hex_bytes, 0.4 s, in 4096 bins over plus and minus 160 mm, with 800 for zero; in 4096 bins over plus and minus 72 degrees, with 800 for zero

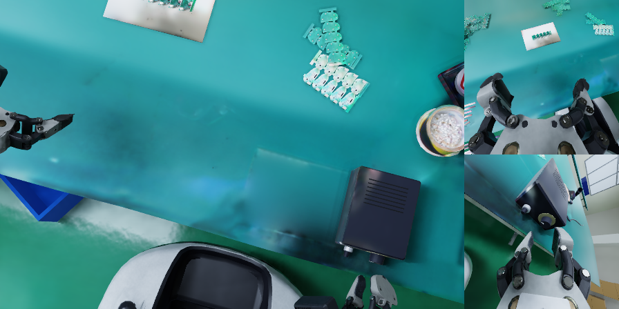R 242 879 -87, 30 34 89, 63 -77 8, 38. L -292 709 202, 44 58 69, 85 0 -53, 120. Camera 921, 0 99 15, 100 0 0

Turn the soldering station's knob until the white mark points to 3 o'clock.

80380F9197FE7FB801AFF800800800800800800000
